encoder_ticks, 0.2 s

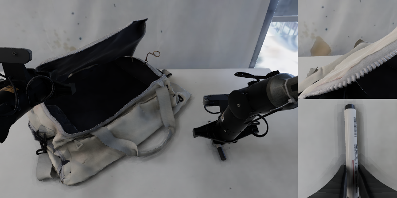R joints 15 110 -55 -7 23 18, 373 -220 17, 32 1 -95, 5 -100 1, 12. L joints -21 85 -35 -21 -36 13, 411 206 220, 97 -10 -20, -10 -99 -2, 0. Camera -5 -26 484, 77 0 -64, 0 -100 -1
2218,3301,1417,1964,2308,2250,12,1813,3018,1652,1814,1635,2195,0

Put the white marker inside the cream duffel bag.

2226,3242,1400,1993,2366,2204,0,1817,3006,1651,1820,1640,2189,0
